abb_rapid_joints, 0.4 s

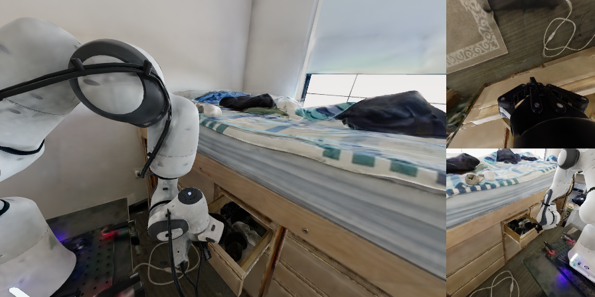R joints -20 48 8 -141 0 198 -10, 440 -72 -523, 17 5 -98, 11 99 7, 0. Camera 253 -428 120, 52 76 -39, 84 -54 6
MoveAbsJ [-20.5,48.2,7.5,-140.8,-0.4,198.0,-9.8], vmax, fine, tool0;
g_MoveTo 0.1;

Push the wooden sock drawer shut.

MoveAbsJ [-21.8,51.4,9.2,-138.0,-0.8,201.0,-9.3], vmax, fine, tool0;
